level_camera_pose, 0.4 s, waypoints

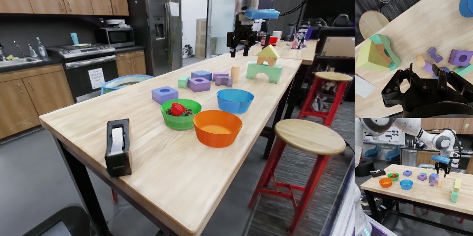R 279 140 824, 1 100 -2, -92 0 -39, 68. Camera 266, -1 49 87, 100 1 0
R570535456501600498408500461068

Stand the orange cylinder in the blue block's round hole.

R568539458500600500408500461068
